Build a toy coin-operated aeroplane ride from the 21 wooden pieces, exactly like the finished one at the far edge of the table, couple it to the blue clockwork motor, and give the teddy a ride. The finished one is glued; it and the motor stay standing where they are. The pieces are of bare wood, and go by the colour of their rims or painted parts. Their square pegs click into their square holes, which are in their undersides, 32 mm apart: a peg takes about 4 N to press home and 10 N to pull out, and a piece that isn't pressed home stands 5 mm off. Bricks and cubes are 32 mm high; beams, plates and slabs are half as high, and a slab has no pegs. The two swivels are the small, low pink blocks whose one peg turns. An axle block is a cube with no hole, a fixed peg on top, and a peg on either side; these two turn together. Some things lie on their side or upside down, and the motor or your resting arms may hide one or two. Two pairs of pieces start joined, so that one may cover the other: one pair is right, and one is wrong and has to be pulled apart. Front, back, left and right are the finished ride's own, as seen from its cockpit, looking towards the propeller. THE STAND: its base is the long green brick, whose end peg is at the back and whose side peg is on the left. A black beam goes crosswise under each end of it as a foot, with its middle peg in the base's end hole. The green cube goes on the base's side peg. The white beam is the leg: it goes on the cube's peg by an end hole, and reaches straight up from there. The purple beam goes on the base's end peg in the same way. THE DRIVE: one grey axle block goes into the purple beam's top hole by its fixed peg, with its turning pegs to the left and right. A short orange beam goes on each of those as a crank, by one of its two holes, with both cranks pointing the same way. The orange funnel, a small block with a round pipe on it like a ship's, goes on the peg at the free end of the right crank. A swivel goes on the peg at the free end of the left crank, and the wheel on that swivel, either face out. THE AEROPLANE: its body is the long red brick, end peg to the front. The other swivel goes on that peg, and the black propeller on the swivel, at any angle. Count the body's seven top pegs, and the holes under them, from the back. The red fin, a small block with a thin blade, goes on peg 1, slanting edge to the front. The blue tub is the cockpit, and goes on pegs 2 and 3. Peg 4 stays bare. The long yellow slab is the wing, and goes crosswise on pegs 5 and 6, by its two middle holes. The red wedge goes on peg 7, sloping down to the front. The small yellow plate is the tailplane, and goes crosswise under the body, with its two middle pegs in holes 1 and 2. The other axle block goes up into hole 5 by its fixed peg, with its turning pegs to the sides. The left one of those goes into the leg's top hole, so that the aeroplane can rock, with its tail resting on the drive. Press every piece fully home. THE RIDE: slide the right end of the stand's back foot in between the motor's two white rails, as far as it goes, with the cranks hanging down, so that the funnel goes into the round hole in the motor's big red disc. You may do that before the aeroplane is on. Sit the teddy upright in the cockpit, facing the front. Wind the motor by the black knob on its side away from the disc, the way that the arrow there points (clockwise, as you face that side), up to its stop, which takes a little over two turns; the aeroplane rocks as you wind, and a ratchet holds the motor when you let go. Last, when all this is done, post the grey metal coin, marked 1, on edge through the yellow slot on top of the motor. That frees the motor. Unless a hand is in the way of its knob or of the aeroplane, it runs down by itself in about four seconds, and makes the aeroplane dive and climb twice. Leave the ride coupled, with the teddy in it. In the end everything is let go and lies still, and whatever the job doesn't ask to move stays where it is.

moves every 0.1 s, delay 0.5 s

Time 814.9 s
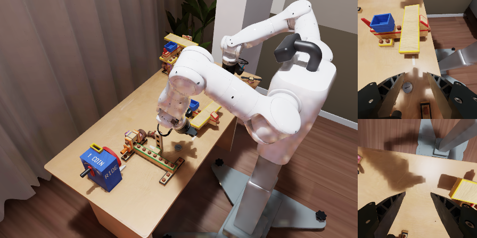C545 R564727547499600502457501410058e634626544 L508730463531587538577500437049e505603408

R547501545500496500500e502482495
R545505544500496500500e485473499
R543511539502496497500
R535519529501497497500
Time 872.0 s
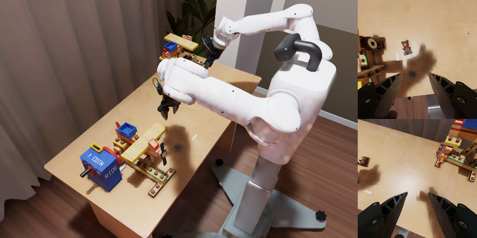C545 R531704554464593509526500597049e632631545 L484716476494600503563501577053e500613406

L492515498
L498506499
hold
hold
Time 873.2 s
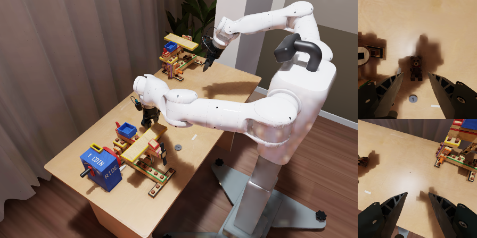C545 R531703554464593510526500597049e632628544 L465738477502600498543501590053e498644415

L500517498e503519500
L503514500
L502508499
L501503499
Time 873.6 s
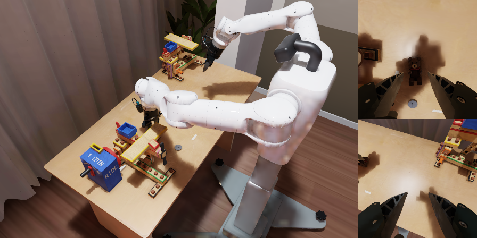C545 R531703554464593510526500597049e632628544 L465743478500600499545501589053e499647415

L500501499500500500460
L500501500500500501460
L500501500500500501460
L500501499500500500465
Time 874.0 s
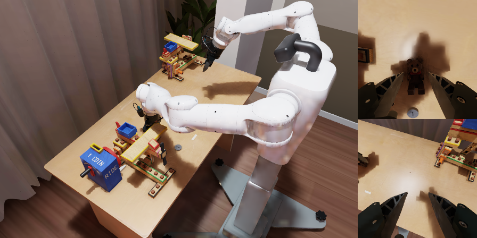C545 R531703554464593510526500597049e632628544 L465749477500600498545501589053e500652416

L500501499500500500465
L500501499500500500465
hold
hold
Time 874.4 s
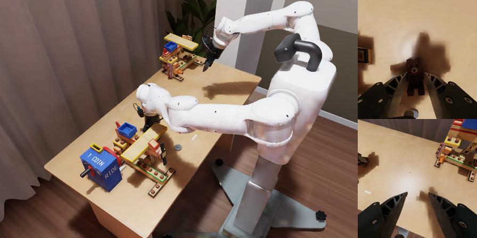C545 R531703554464593510526500597049e632628544 L465750477499600498545502589036e500653416

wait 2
L500489500
L499478500
L496462500505501507490
L495453499509502513490
L496442494512504517490e487476439
L496436494513504520490e493481437
L498434494514503521490
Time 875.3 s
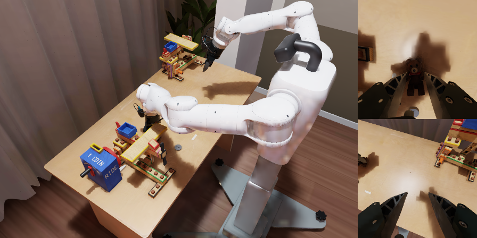C545 R531703554464593510526500597049e632628544 L466748476500600498545502589036e499651413

L499434494514504521490
L498434492514504521490
L497434491514504521490
L496437487513504521490e514498453
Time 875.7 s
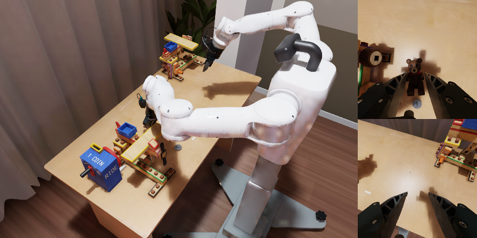C545 R531703554464593510526500597049e632628544 L463729474480597510547501588036e495642396

L494439481513503521490e518503451
L490459467513503520490
L486477455513503519490
L487501454510501514490
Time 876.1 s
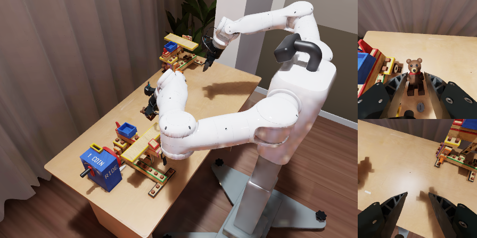C545 R531703554464593510526500597049e632628544 L462704472453583530552499586036e496636375

L490513462507500511490
L494520474505500508490
L496520481504500506490
L499514491501500503490
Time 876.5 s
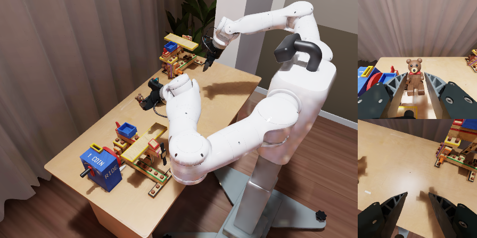C545 R531703554464593510526500597049e632628544 L457682463433557547557499582036e504636355

L499507495
hold
hold
hold
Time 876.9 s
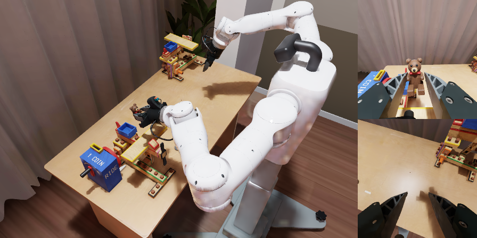C545 R531703554464593510526500597049e632628544 L453685450425539554558500581036e515639340

hold
L491501499
L483504499
L480505499
L480505500500500501490
L480506500
L480507499499500501490
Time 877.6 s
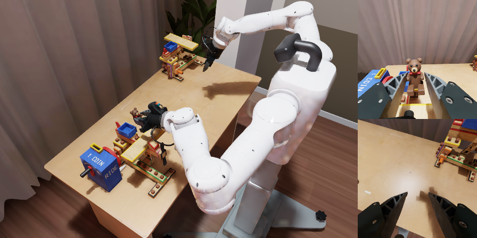C545 R531703554464593510526500597049e632628544 L453688448425538554558500581036e516640339

L480507499
L481506499
L488504499
L496507499
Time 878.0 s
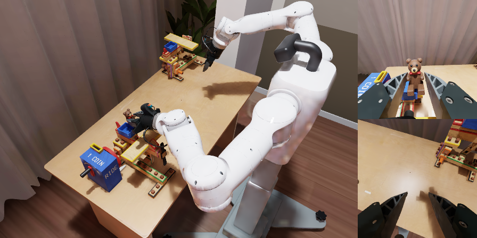C545 R531703554464593510526500597049e632628544 L446690448424537554558501581036e514640341

L501511500
L502513500
L501511500
L501509499
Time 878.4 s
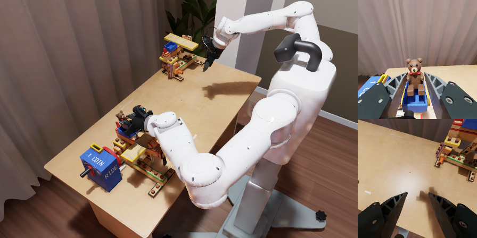C545 R531703554464593510526500597049e632628544 L437692448424537554559502581036e512640343

L501509499
L501509500
L501507500
L501505500
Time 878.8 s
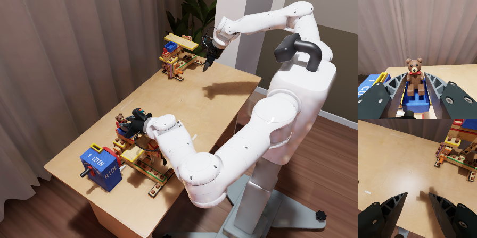C545 R531703554464593510526500597049e632628544 L437696448424537554558502581036e511641344

L501504500
L501503500500500500515
L500501500500500500515
L500501500499500500513
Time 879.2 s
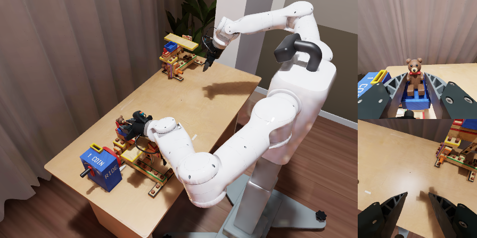C545 R531703554464593510526500597049e632628544 L437699447424537554558502581036e511641345

hold
hold
hold
hold
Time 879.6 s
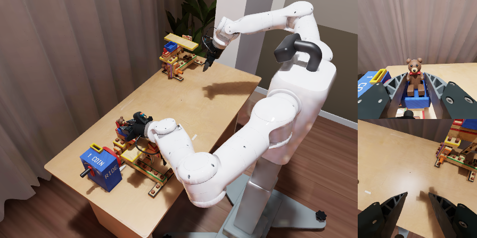C545 R531703554464593510526500597049e632628544 L438700447424536554558502581042e511642345

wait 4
L503492498
L506483495
L505469494502499498500
L503460494503497496500
L489467497505492489500
L477480499507489482500
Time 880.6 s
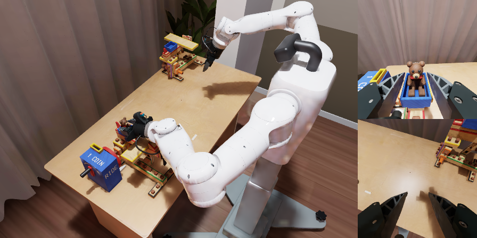C545 R531703554464593510526500597049e632628544 L438700447424537553558503581049e511641345

L469485499509487481500
L468487496510486481500
L470491494510486481496
L471492491511486482500
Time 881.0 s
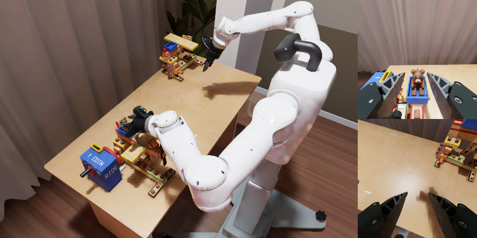C545 R531703554464593510526500597049e632628544 L440691445425540552557500582049e514640341

L473493484514485484500
L474495477516484486500
L470499464517483489500
L467502453517483490500
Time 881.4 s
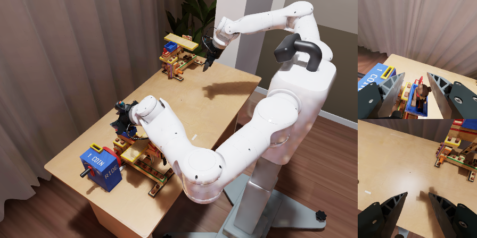C545 R531703554464593510526500597049e632628544 L429687443431558543534473590048e510638345

L465505445517483490500
L464506444517483490500e506508493
L467510446518483490500e504509496
L470514448519484490500
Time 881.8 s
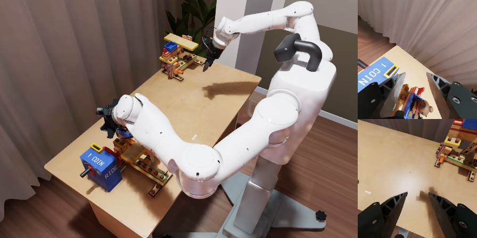C545 R531703554464593510526500597049e632628544 L420685438437565542510453588046e508637348

L485527458518486491500
L498536468518487493500
L514552474513490494500
L521559473509492495500
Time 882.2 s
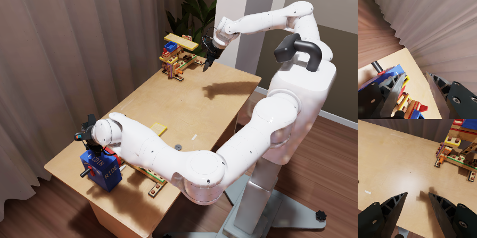C545 R531703554464593510526500597049e632628544 L407686419437564544483433572046e511638344

L521549482506496496500
L516538486504498497500
L509519493
L504509496
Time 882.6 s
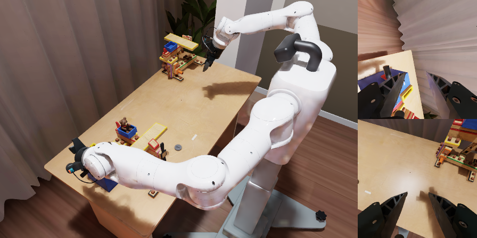C545 R531703554464593510526500597049e632628544 L400697403435557550461418542046e513641342

hold
hold
hold
hold
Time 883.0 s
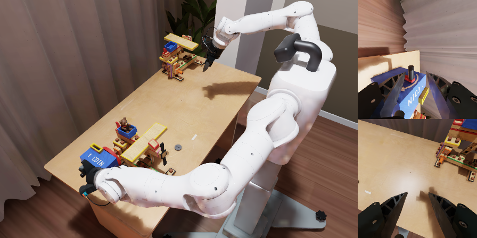C545 R531703554464593510526500597049e632628544 L406713397434555551456417533046e517645339

L495506505
L490512510
L487513512
L487510510
L489507508
L491505506
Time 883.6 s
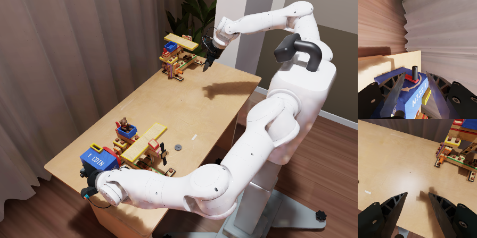C545 R531703554464593510526500597049e632628544 L407714396434556551455417533046e517646339

L494502503e500513504
L497500501e502511501
L500501499500499500460
L501502499499500500460
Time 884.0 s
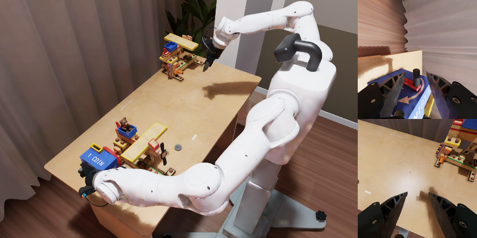C545 R531703554464593510526500597049e632628544 L402720400435556551455417533046e513651344

L500500500500500500468
L500500500500500500484
L500500500500500500484
L500500500500500500484
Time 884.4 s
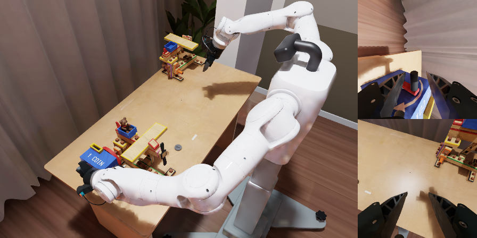C545 R531703554464593510526500597049e632628544 L400720402434556551455417533039e513655346

L501500499
L503500497
L507502495
L509503493
L512506491
L514510490e510501490
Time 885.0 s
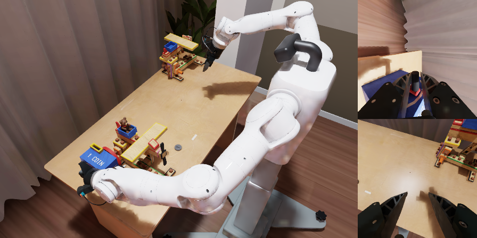C545 R531703554464593510526500597049e632628544 L400720402434556551455417533017e513655346

L513515490e509505492
L512519491
L509522493
L508527494
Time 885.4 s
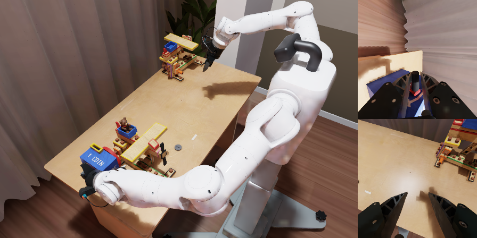C545 R531703554464593510526500597049e632628544 L403721400434555551455417532017e514654344

L505531496
L500500500500500500490
L500500500500500500490
L503496499
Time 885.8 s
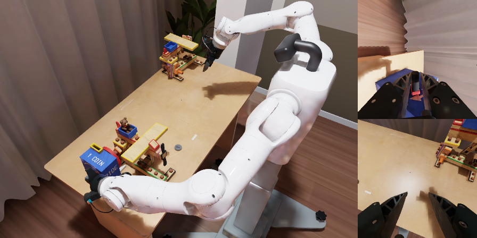C545 R531703554464593510526500597049e632628544 L406723397433554552456416532017e517654341

L503497499
L501498500
hold
hold
